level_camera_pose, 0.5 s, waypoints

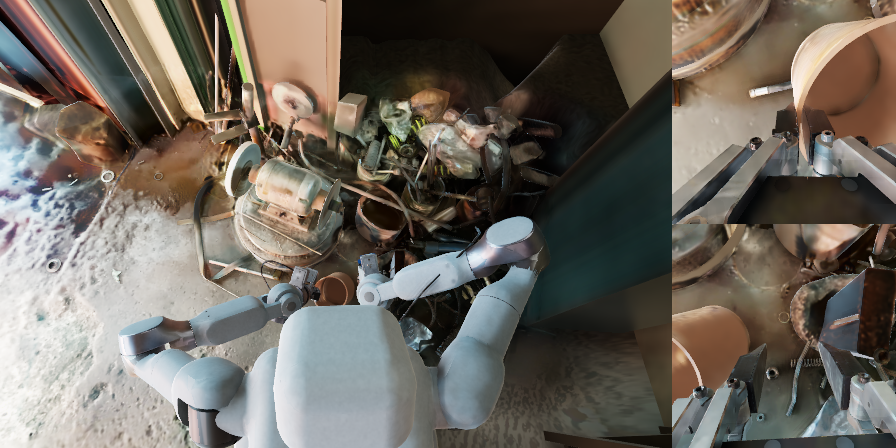R 139 1259 359, 8 91 40, 98 -15 15, 44. L -48 1352 339, 25 90 35, 93 -12 -35, 5. Camera 1503, 2 92 40, 100 -2 0
R535815340508591540598485515044 L488838335525590535593488465005

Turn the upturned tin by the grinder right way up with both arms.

R530817340508591540598485515044 L495839340523595522597477496000
